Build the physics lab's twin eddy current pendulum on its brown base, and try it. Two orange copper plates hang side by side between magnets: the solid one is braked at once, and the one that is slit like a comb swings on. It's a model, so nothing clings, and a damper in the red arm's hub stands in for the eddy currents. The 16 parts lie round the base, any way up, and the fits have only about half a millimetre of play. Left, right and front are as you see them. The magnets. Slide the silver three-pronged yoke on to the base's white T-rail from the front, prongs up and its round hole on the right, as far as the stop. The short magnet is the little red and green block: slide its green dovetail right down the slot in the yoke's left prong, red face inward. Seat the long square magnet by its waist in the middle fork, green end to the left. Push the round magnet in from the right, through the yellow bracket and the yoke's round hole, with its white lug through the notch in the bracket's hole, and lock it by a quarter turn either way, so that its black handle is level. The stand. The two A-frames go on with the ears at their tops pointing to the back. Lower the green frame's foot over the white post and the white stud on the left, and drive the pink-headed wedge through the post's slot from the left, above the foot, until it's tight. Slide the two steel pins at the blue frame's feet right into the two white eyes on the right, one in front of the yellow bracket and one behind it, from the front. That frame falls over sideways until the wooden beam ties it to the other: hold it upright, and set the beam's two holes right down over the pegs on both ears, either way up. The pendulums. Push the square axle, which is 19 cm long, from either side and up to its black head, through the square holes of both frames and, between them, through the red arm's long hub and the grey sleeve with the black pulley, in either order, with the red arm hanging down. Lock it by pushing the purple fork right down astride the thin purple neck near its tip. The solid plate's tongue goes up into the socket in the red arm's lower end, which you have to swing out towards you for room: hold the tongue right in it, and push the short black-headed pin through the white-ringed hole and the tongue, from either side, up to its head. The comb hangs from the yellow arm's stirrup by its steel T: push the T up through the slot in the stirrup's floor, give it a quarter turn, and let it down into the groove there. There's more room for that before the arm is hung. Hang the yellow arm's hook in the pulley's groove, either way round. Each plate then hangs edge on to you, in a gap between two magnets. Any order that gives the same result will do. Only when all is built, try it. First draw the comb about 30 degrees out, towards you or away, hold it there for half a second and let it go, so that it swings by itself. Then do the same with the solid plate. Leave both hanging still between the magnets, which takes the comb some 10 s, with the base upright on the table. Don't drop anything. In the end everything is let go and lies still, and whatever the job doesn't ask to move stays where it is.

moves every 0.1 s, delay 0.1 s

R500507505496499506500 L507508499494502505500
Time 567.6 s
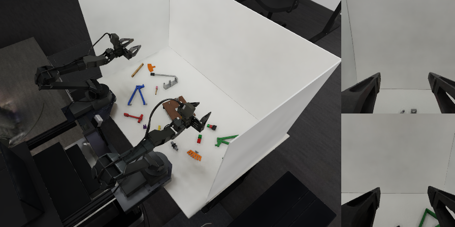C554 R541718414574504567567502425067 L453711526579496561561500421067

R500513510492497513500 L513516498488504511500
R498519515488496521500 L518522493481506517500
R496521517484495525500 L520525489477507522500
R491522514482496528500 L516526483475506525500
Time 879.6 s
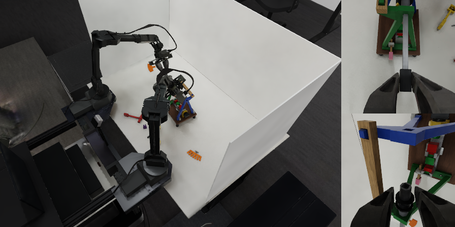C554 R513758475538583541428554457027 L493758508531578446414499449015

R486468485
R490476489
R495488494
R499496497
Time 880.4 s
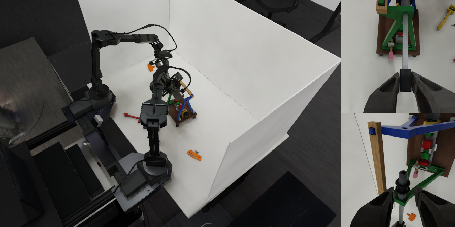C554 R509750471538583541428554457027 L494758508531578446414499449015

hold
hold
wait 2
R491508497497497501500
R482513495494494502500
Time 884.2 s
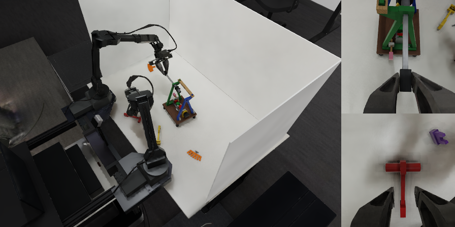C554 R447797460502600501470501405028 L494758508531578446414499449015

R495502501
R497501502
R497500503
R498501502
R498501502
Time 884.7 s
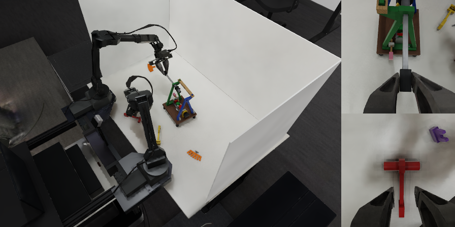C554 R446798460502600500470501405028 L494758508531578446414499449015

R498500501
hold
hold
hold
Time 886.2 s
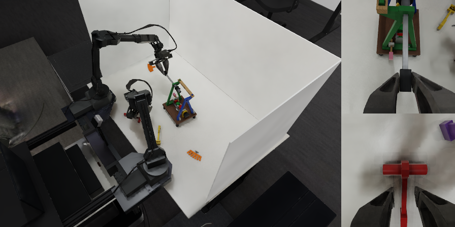C554 R445806461501600501471501404028 L494758508531578446414499449015

R503509497
R503505497
R503504497
R503502497
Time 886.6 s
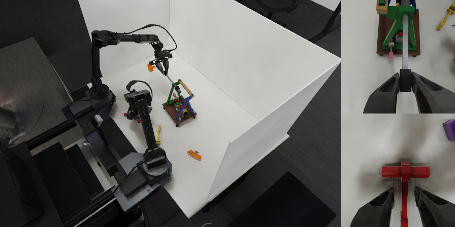C554 R445808461501600501471501404028 L494758508531578446414499449015

R503502497
R503502497
R503502497
R503502497
R503501498
R503500498
hold
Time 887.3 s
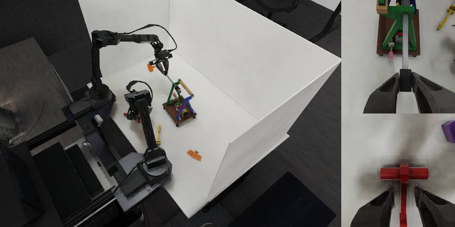C554 R445808461501600501470501404028 L494758508531578446414499449015

hold
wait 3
R501499501
R502499501
R502499501500501500472
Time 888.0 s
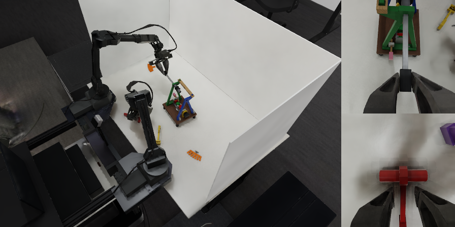C554 R446808461501600500470501405028 L494758508531578446414499449015

R501499501500500500472
R499499500500500500484
R499499501500500500493
R499499501500500500493
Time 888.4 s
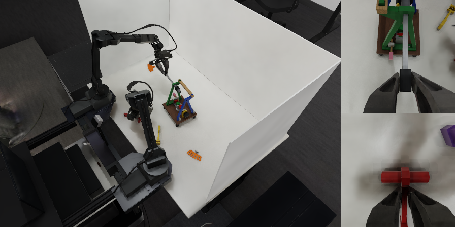C554 R446808461501600500470500405007 L494758508531578446414499449015

R499499501500500500493
R499493501
R499487501
R499475502
R498465503
R497472504
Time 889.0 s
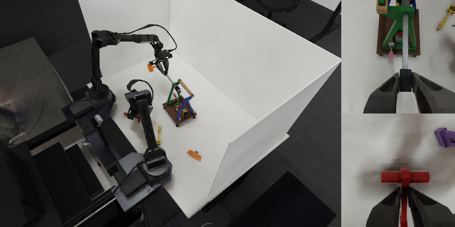C554 R447804460502600499470499405007 L494758508531578446414499449015

R498484504
R497493504
R497494504
R497494504
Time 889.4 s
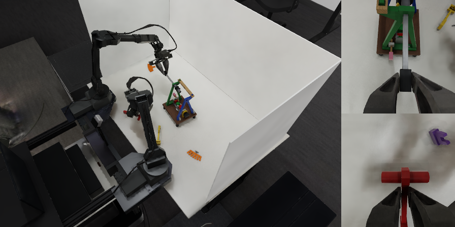C554 R447800460502600499469499405007 L494758508531578446414499449015

R498494504
R498496504
R499498502
R499498501
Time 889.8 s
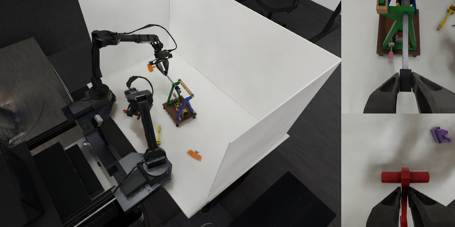C554 R447799461501600500469500405007 L494758508531578446414499449015

hold
hold
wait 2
R510495499501496494493
R521489498501493488493
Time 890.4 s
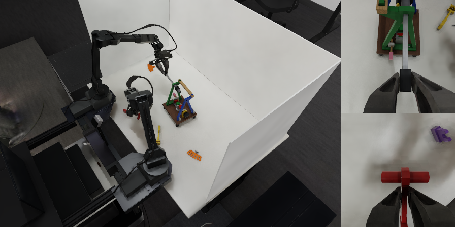C554 R447798461502600500470501405007 L494758508531578446414499449015

R535480495502489479493
R545475492502486472493
R553472492503484467493
R557471492504484464493
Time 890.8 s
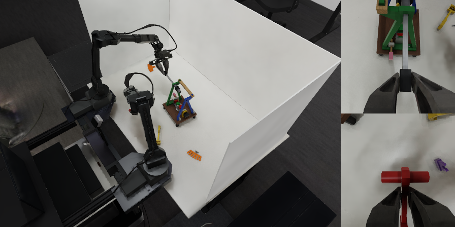C554 R459791461526596506483511402007 L494758508531578446414499449015

R560471493504485462493
R559471496504485461493
R559472497503486461493
R557472499502486461493
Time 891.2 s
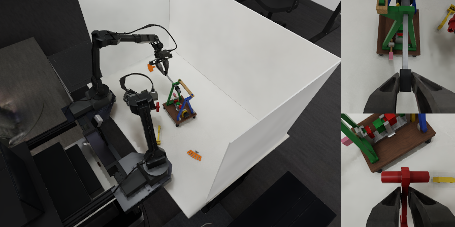C554 R479780460563576519506520402007 L494758508531578446414499449015

R553472501502486461493
R550472502502486461493
R546474501501485461493
R543476501500485461493
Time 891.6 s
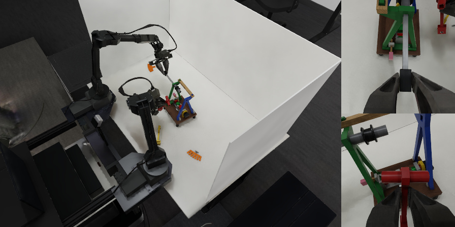C554 R496769461585540535530517406007 L494758508531578446414499449015

R536481500500487465493
R531486497499488469493
R524494498498492479493
R520499501498495488493
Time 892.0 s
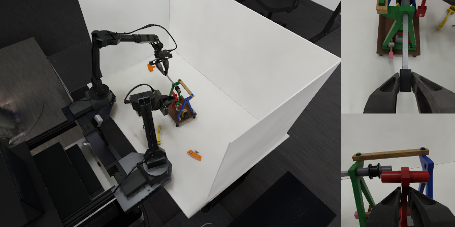C554 R508760462587506548548506412007 L494758508531578446414499449015

R512504500498498494493
R507506498497499497493
R503507497497500498493
R502507496497500498493
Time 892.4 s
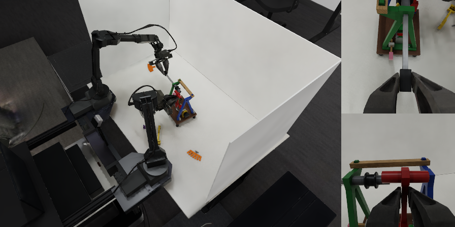C554 R512759464586500551551503414007 L494758508531578446414499449015

R501508496497500498493
R501508496497500498493
R501506497
R501503498
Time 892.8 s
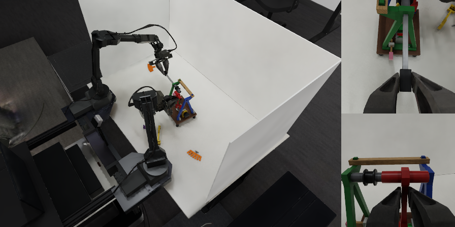C554 R512760463586499551551501414007 L494758508531578446414499449015

hold
hold
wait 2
R505500502
R508500504
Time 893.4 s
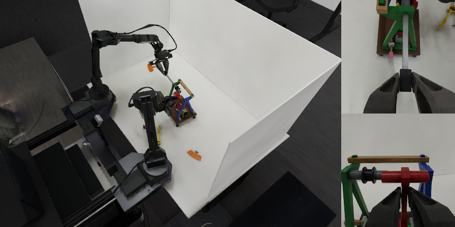C554 R512761463586499551551500414007 L494758508531578446414499449015

R508500503
R506500504
R505500505
R506500506
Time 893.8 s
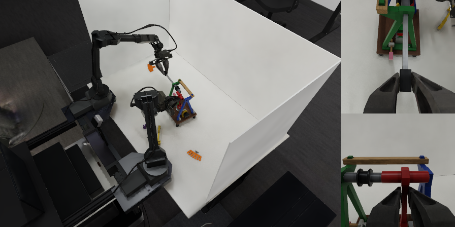C554 R515761463586499551551499414007 L494758508531578446414499449015

R505499504
R503498501
R502499499
R503498498
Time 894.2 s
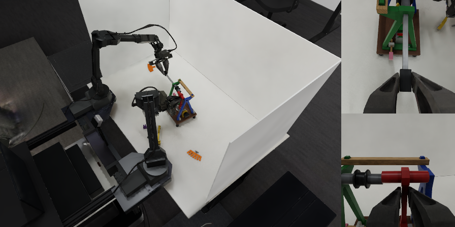C554 R516761464586499551551499414007 L494758508531578446414499449015

R502498498
R502498499
R501497499
R501497499
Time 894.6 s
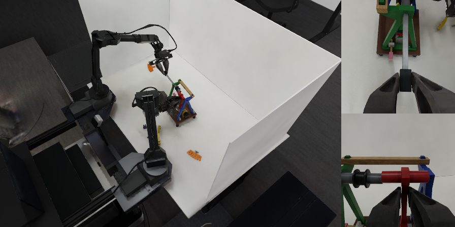C554 R517761463586499551551499414007 L494758508531578446414499449015

R501497499
R501498500
R501498500
R501498499
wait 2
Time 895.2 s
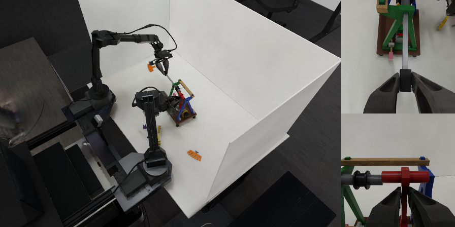C554 R517761463586499551551500414007 L494758508531578446414499449015

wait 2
R502502501
R503503501500499500493
R504503502
R504505502
R503505501
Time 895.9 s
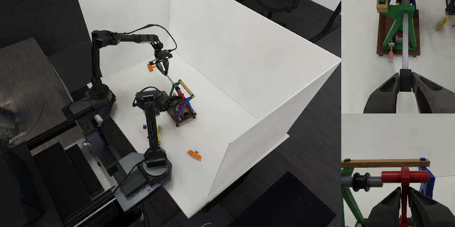C554 R518760464586499552552501414007 L494758508531578446414499449015

R502505500
R501506500
R500505500
R500506500
R500505500
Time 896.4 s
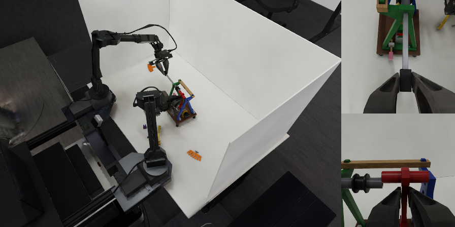C554 R518761464585499552552501415007 L494758508531578446414499449015

R500504500
R501502500
hold
hold
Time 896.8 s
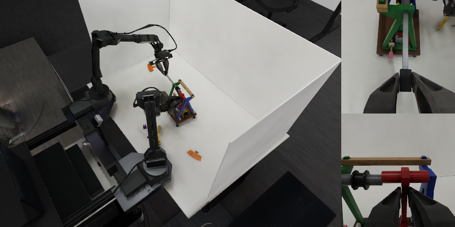C554 R518762464585499552552500415007 L494758508531578446414499449015

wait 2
R501502500
R503503501
R504503501501501500493
R504503502
R504503502
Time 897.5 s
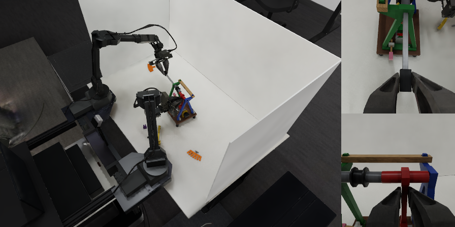C554 R518763464585500552552500415007 L494758508531578446414499449015

R505503502
R504501502
R503499501
R502498500
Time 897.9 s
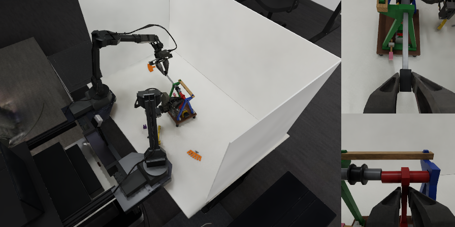C554 R519764465585500552552500415007 L494758508531578446414499449015

R502498501
R502498501
R502498501
R502498500
R501498500
hold
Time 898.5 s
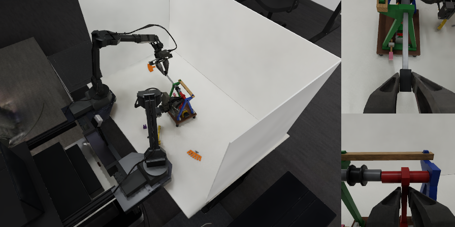C554 R520764465586499552552500414007 L494758508531578446414499449015

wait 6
R500499500 L501500498
R499498501 L502500496
R500498501 L502500497
R499498501 L501500498
R499498501 L501500498
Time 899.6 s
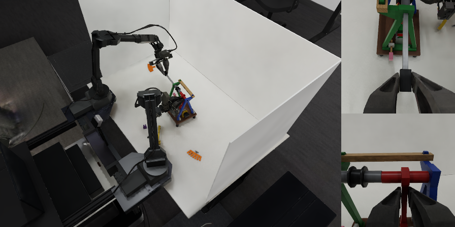C554 R520764465586499551551500414007 L494758507531578446414499449015

R499498501
R499498501
R499498501
R499498501
R499498501
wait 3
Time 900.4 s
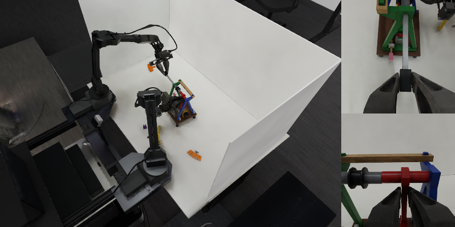C554 R520764465586499551551501414007 L494758507531578446414499449015

hold
L500500499
L500500498500499500490
L501500497
L502498496
L502498496
L502498495
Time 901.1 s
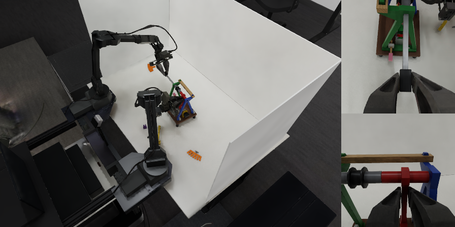C554 R520764465586499551551501414007 L494759507532578446415499448015

L503497494
L503497493
L504497492
L504497492
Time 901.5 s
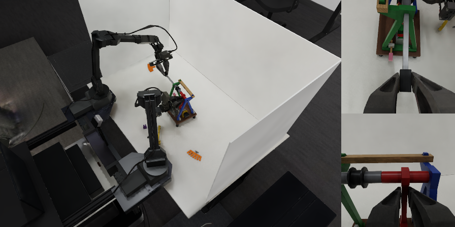C554 R520764465586499551551501414007 L494759507532578447415499448015

L504497492
L504497492
L504497492
L504497492
L504497492
L503497493
L503497493
L504497493
L504497493
L503497493
L503497493
L503497493
L503497493
L504496493
L503496494501501499490
L501497496502500500490
L501496498503500501490
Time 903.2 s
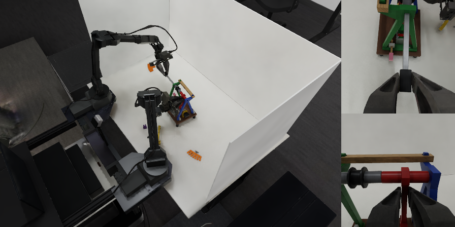C554 R520764465586499551551501414007 L494759506532579448415499447015

L500497500503500501490
R499500501 L500498501
R499501502 L500498501
R499501502 L500498502
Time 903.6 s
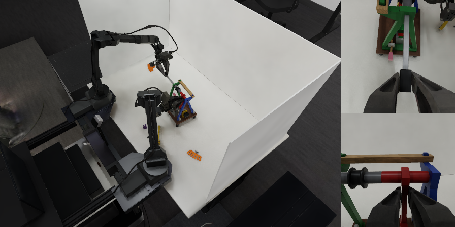C554 R520763465586499551551501414007 L494758506531580449415499447015

R498501503 L499498502
R497502503 L499498503
R496502504 L499498503
R496502503 L499498503
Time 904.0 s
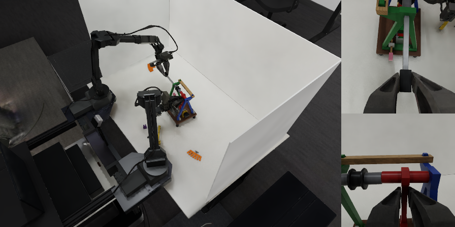C554 R520763465587499550550501413007 L494759506531581449415499447015

R496503502 L499498503
R496503502 L500497502
R497503502 L500498502
R497503502 L500498502
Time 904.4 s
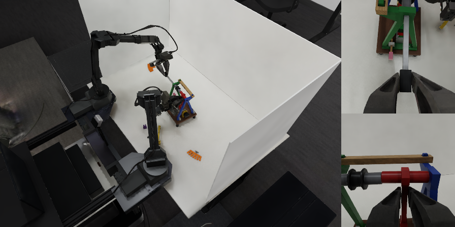C554 R520763466587499550550501413007 L494759506531581450415499447015

R498503502 L501498501
R498502501 L501498501
hold
hold
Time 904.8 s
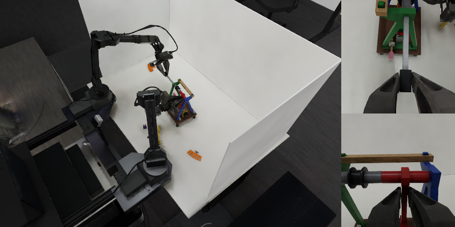C554 R519764466586499551551501414007 L494758506531581450415500447015

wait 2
L501499499501501501490
L501499499502501501490
L503499497
L503501494
L504500492
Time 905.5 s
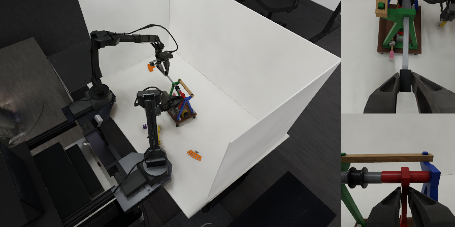C554 R519764466586499551551501414007 L494758506530582451414500448015

L504501491
L505501490
L505502489
L504502490
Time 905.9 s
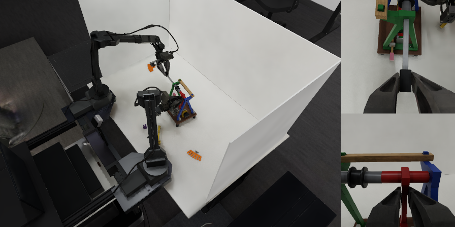C554 R519764466586499550550501414007 L495758505530582451414501448015

L503502493
L502501495
L501502496
L501502496
